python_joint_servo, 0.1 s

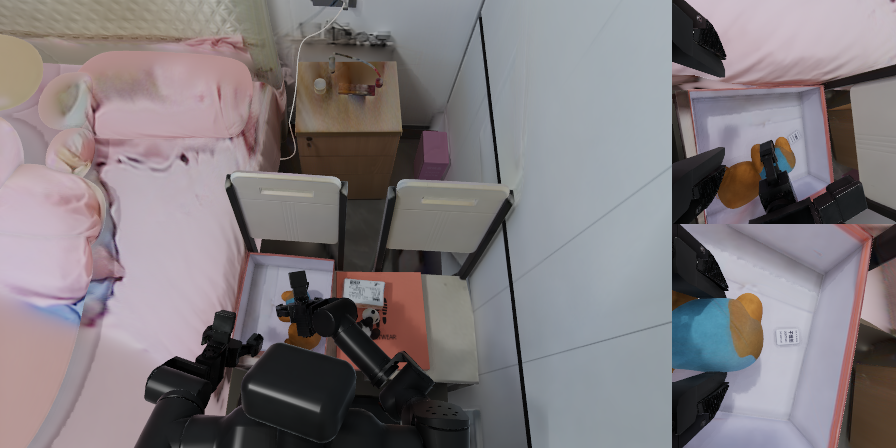R joints -22 -2 49 -76 -61 46 -48, 393 85 52, 39 18 -90, 25 -96 -8, 76. L joints 35 14 8 -157 26 82 10, 269 228 217, 56 -7 -83, -16 -99 -3, 82. Camera 59 -44 1442, 41 1 -91, 5 -100 1
right.servo_j([-0.391, -0.033, 0.854, -1.325, -1.069, 0.804, -0.837])
right.gripper.move(0.076)
left.servo_j([0.606, 0.247, 0.137, -2.748, 0.445, 1.435, 0.169])
left.gripper.move(0.082)

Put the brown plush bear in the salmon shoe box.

right.servo_j([-0.402, -0.039, 0.872, -1.322, -1.083, 0.799, -0.843])
right.gripper.move(0.082)
